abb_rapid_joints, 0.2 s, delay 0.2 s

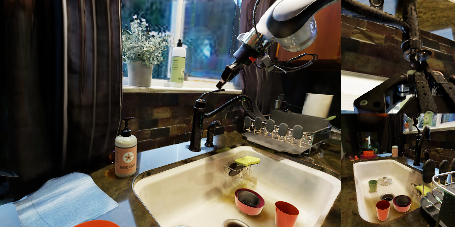R joints 47 -19 -41 -135 1 153 -23, 591 70 303, 51 26 -82, -43 90 2, 6. Camera 122 614 310, 82 -54 -20, -54 -84 7
MoveAbsJ [47.1,-19.0,-41.4,-134.7,0.9,153.4,-23.1], vmax, fine, tool0;
g_MoveTo 6.3;

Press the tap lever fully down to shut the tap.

MoveAbsJ [42.1,-24.9,-36.8,-137.1,-3.9,150.1,-20.8], vmax, fine, tool0;
g_MoveTo 6.4;
